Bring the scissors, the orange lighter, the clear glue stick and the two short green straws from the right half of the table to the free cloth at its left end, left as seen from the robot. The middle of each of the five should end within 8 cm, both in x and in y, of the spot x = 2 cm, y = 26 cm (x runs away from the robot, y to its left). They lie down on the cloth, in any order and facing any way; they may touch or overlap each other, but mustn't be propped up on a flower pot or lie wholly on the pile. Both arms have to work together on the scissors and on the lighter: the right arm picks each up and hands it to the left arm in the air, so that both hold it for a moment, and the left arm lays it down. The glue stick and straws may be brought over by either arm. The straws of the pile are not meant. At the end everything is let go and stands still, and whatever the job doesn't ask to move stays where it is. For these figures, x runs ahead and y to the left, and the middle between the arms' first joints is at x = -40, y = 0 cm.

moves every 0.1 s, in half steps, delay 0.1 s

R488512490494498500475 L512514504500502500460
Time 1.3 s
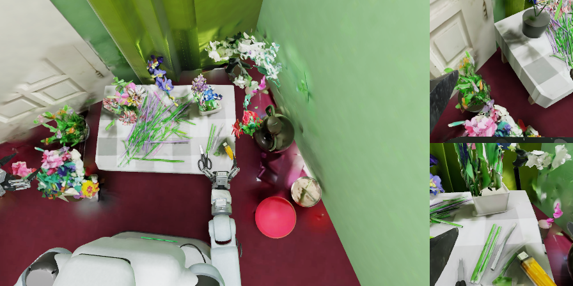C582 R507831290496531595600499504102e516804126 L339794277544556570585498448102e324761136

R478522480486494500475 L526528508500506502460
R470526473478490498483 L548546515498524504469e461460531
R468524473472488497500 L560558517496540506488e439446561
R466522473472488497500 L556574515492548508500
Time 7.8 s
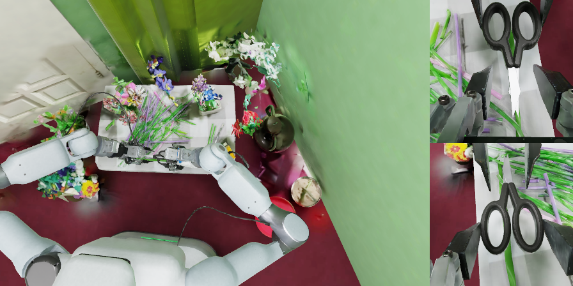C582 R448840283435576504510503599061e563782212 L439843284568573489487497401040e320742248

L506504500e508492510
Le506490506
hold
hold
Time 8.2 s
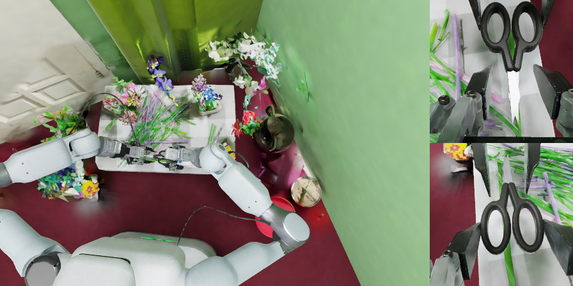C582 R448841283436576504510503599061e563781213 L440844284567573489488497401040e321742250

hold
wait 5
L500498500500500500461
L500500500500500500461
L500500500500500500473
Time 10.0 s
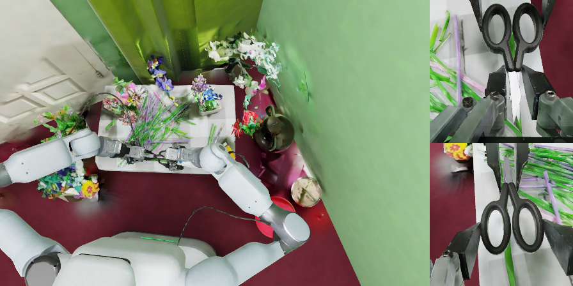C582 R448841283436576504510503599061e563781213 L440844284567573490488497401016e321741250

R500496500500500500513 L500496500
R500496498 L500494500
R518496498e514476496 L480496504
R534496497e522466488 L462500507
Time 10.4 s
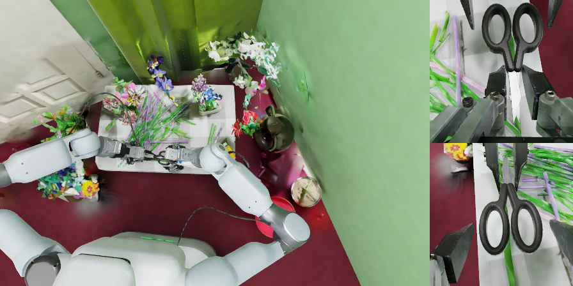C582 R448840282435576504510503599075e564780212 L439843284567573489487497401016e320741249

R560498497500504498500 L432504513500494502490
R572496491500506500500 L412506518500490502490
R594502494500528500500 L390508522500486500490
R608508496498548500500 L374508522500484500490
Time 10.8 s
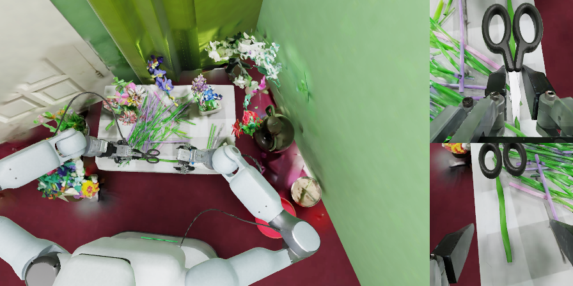C582 R461839283436576509516502599075e570772204 L425844285568573492491497400016e314741239

R616520492498556498500 L362510526500482500490
R616524494500560498500 L363510528500482500490
R616530492498560500500 L367516546500480502490
R616532490498560500500 L373520562500482502490
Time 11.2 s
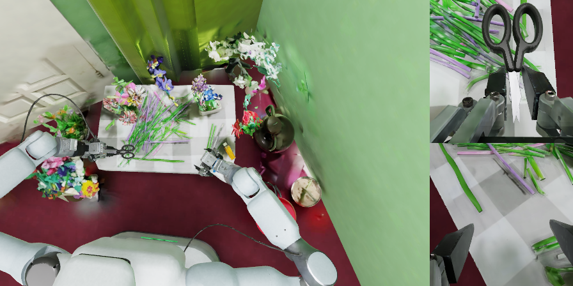C582 R486842284445576535556502583075e577759183 L398846290568573499503497400016e306741225

R612530492498558500500 L408532588502482502490
R604530492498554500500 L438546609500480502490
R586528492498538498500 L468552583500488502490
R570524489498522500500 L473558558500492502490
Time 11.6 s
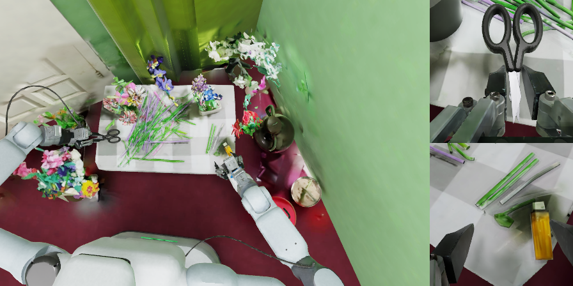C582 R510847285464576554585503553075e579746174 L383852307568573507514497401016e308742229

R554516495498510500500 L486552524
R544516497 L488542508
R520510498 L492528500
R510506498 L496520502e510490518
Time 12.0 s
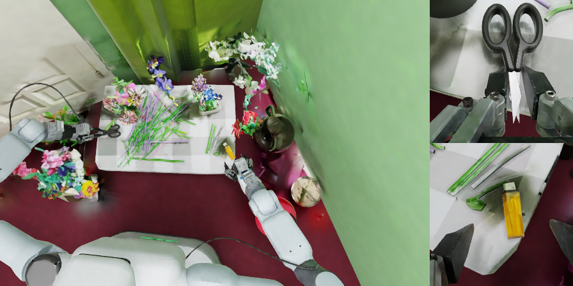C582 R520850285468576556588503547075e579743172 L381861312568573509516497401016e312745237

R500504496 L498510502e508488514
R500504496 L494504502
R500504496 L496500504
R500504496 L498500504
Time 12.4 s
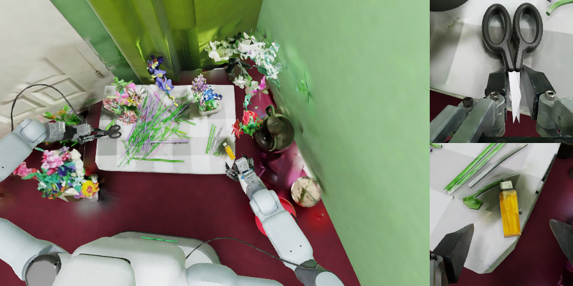C582 R520850285468576556588503547075e579743172 L381863312568573509516496401016e313744239

hold
hold
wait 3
R500514506500498500466 L500498500500498500514
R498526512500496500466 L500498500500498500514
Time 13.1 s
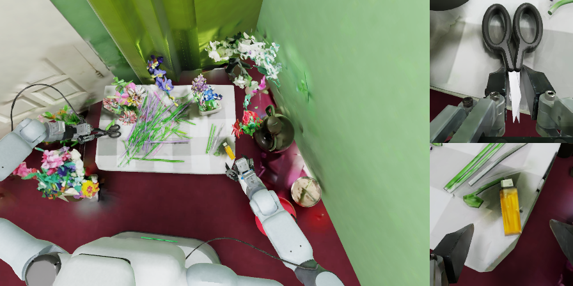C582 R520851285468577556588503548070e579743172 L381863312568573509517497401016e313744239

R494536514500494500476 L500496498500500500511
R496538516500494500494 L500496498
R496530514 L492476498
R498522512 L484456498e488476480
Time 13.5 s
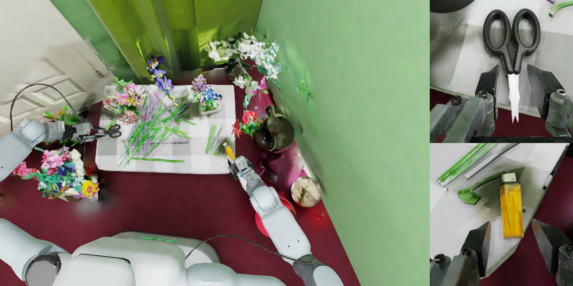C582 R519858287465577554586503551042e579750175 L381862312568573509517497401028e312743237

R496514510 L484430476e471470443
R498512508 L493416446
R498504506 L514428416
R500500504 L532442405
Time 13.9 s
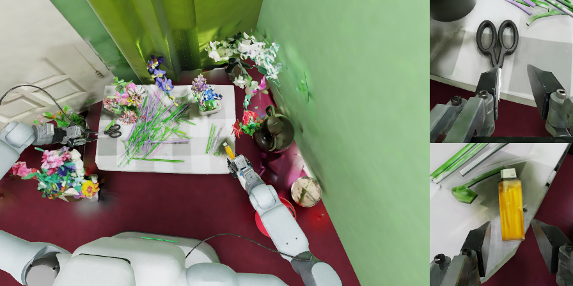C582 R519861288465577554586503551042e578753176 L377849305567574510518497402028e306739225

R498498504 L533462419
R498498504 L529474445
R498498504 L517486472
R498498504 L508494492
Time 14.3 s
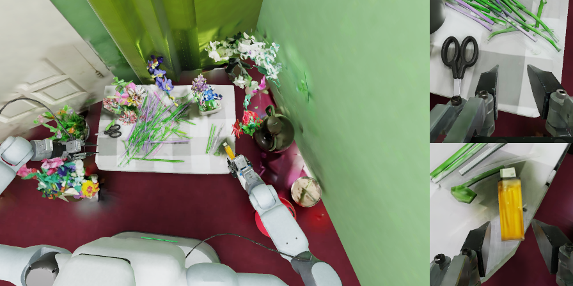C582 R519861288465577554586503551042e578753176 L381842291567573509517497402028e302741209

hold
hold
hold
R500500500500500500466 L500498500500500500522
R500500500500500500466 L500498500500500500522
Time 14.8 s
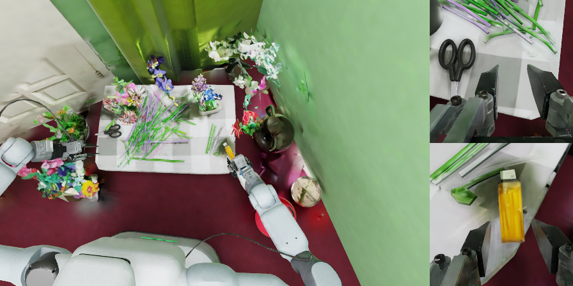C582 R518861288465577554586503551037e578754176 L382842291568573509517497402031e301741208

R500500500500500500478 L500498500500500500515
R500500500500500500487
R500500500500500500487
R500500500500500500487
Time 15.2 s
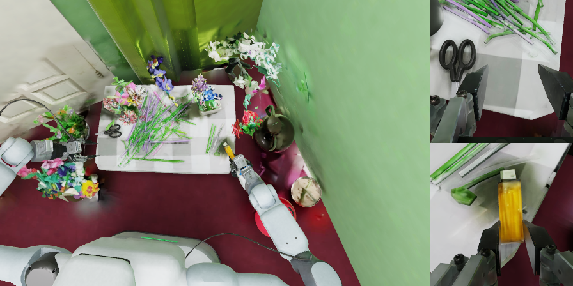C582 R518861288465577554586503551022e578753176 L382842291568573509517497402049e301741208

hold
R502480498
R502460496
R492430494502492500490
R478412492502484502490
R434422493502464500490 L518498498
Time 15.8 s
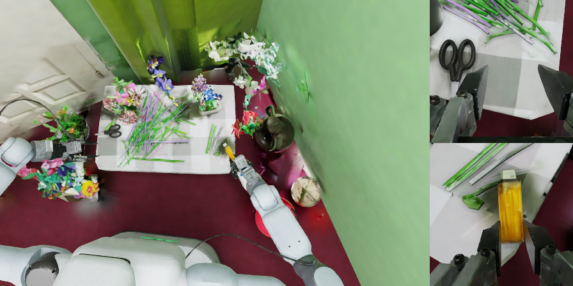C582 R518852287463577553584503554022e579749175 L382841291568573509517497402049e301741208

R392440494502444500490 L536496497500502500500
R364464498500438502490 L568490489500512500500
R366480504502440502490 L584488488500520500500
R362488504502440502490 L606486484500524500500
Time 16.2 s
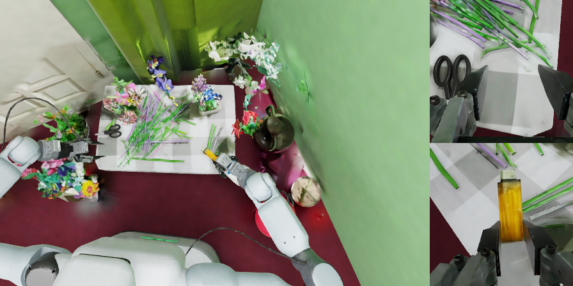C582 R495842284446577534556503583022e578755180 L391840290568573506512497401049e303739214

R366492504500440500490e462604601 L614486484500526500500
R368494504500446502490e454592607 L620486478500528498500
R372492506502454502490 L618490482500528500500
R394496502500474500490 L614504482498518500500
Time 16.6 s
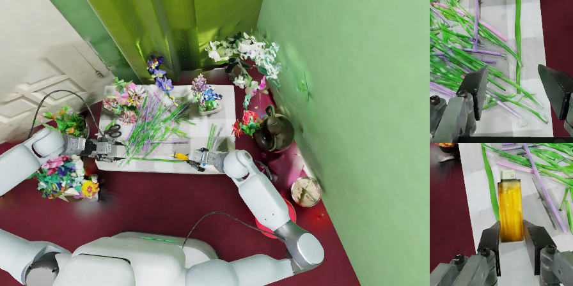C582 R467841283436577509517503598022e570774199 L414837287568573494494497400049e309736231

R410496500500492502490 L612514486500508500500
R438500499 L586528482
R452498493 L568528483
R476498498 L542526489
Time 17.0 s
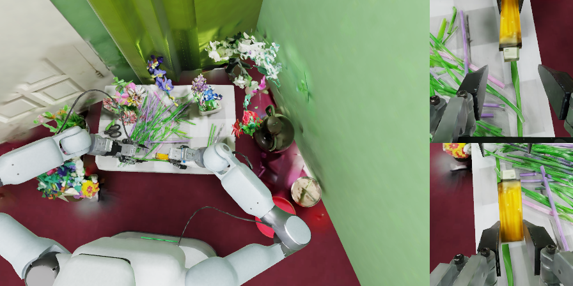C582 R450841283435576504510503599022e564781211 L435840285567573490488498401049e319735247

R492498498 L530520493
Re506482508 L518516498
Re508478510 L514512498e508516508
L506508502e502512502
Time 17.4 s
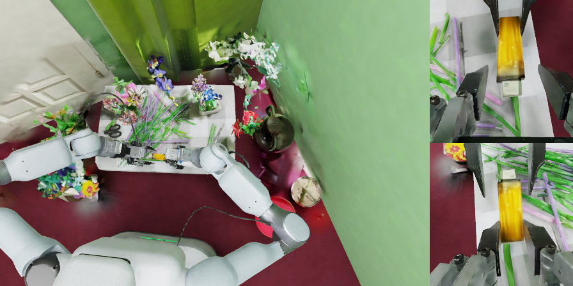C582 R448840283435576504510503599022e563781213 L441843283567573489487497401049e323737252

L502504502
hold
hold
hold
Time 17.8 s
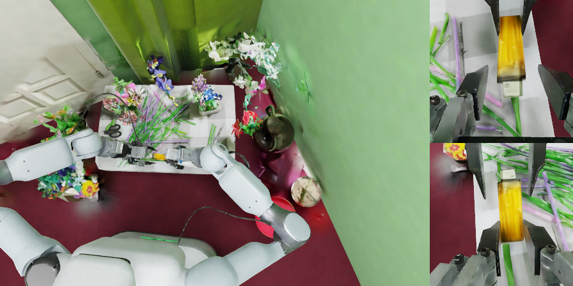C582 R448841283435576504510503600022e563780213 L441844284567573489487497401049e323738252

hold
hold
hold
hold
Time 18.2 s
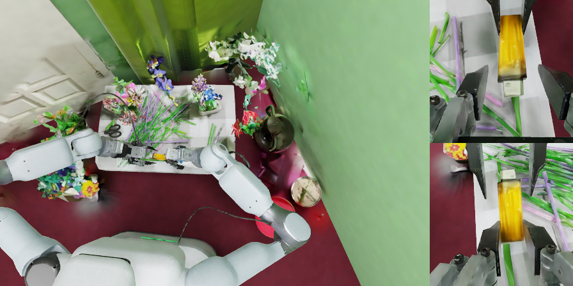C582 R448841283435576504510503600022e564780213 L441844284567573489487497401049e323738252

L500500500500500500461
L500500500500500500461
L500500500500500500472
L500500498498500500486
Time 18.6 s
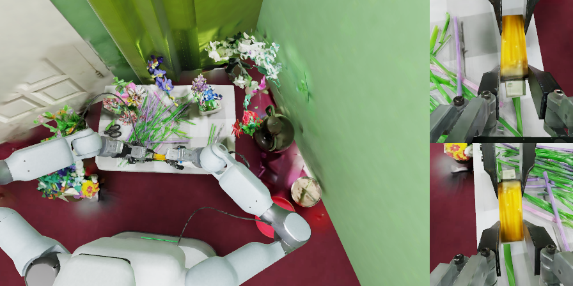C582 R448841283435576504509503600022e564780213 L441844284567573490488497401025e323738252

L500500498498500500486
L500500498500500500486
hold
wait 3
R500500500500500500516 L500498498
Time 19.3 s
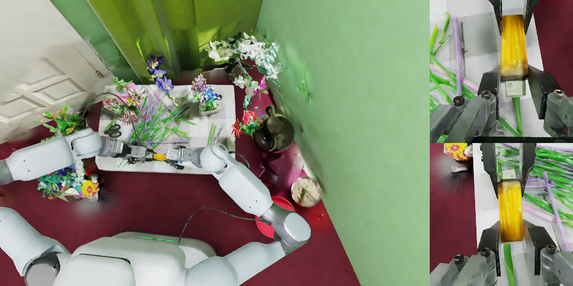C582 R448841283435576504509503600022e564780213 L441844284567573490488497401025e323738252

R500498500500500500516
R500496500500500500513 L500496500
R500496500 L500496504
R518496496e514476498 L482496508
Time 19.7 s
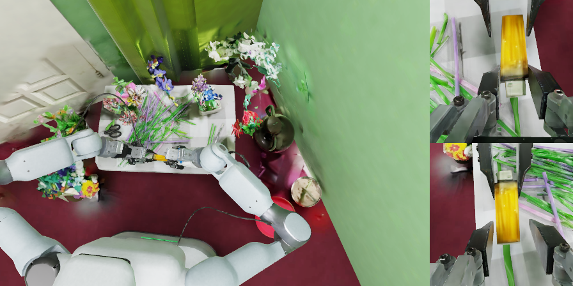C582 R448840283435576504510502600037e564779213 L441844283567573489487497401025e323738252

R536496495e522466486 L466498511
R562498499498516490500 L442504521
R574498501496532484500 L424506527
R566498505496548480500 L399506536
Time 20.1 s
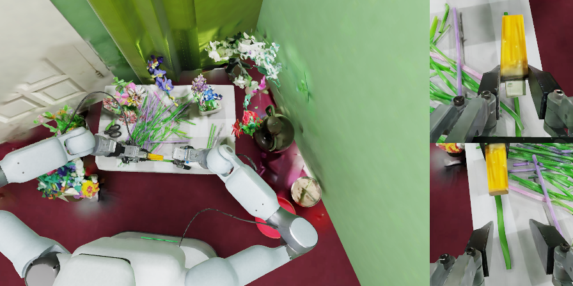C582 R458840284440579509519502598037e568772210 L433844285567573488486497401025e319738248

R556504509492560476500 L387506540
R556512509490562474500e509320570 L377508546
R574518517487574472500e493362566 L373510546
R586526522488580476500e489428542 L369512546
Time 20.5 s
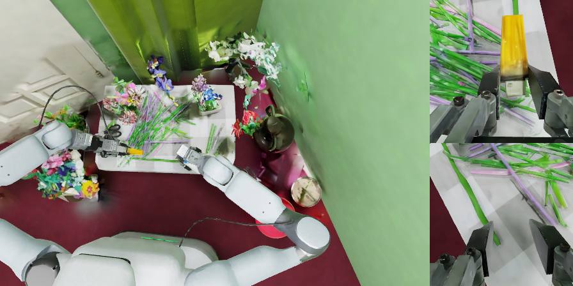C582 R467840288456586526555503583037e572753213 L411845291567573488486497401025e313737239

R580526521490580484500e489476530 L369516546
R566526519496578494500 L385536540
R552520523504568502500 L401556534
R542522521512564506500 L438564517
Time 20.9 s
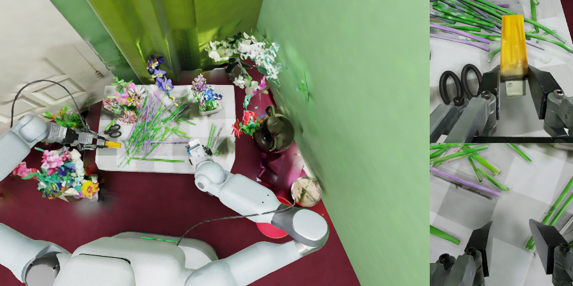C582 R483844295482589541592500540037e571747219 L388849298568573489486498401025e311739235

R540520523520564506500 L468562511
R536522517526564506500 L490548504
R538522519530564503500 L492536502
R540528521528556499500 L496522502
